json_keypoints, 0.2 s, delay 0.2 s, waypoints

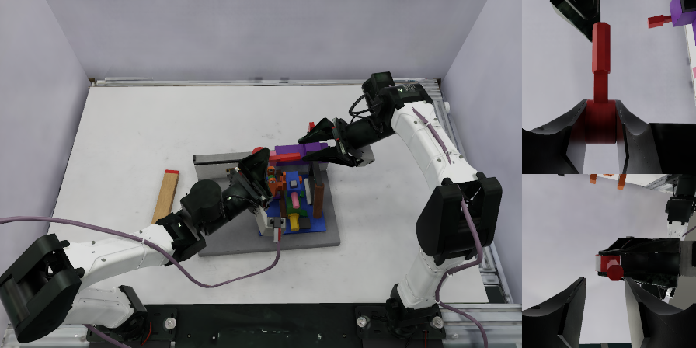R 313 -93 263, -5 80 -59, -97 -17 -15, 38. L 289 1 263, 64 -77 -4, 11 14 -98, 25. Camera -168 9 954, 52 0 -86, -1 -100 0
{"right": {"points": [318.5, -189.6, 334.1, 341.0, -88.2, 267.3, 284.5, -97.9, 258.8]}, "left": {"points": [212.1, 92.9, 267.3, 291.5, 4.0, 240.8, 286.4, -2.4, 285.3]}}

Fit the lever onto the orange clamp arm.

{"right": {"points": [314.0, -186.0, 327.0, 332.7, -84.2, 259.8, 275.9, -93.8, 254.3]}, "left": {"points": [212.2, 93.8, 254.4, 291.4, 5.0, 236.1, 289.6, 1.5, 255.7]}}
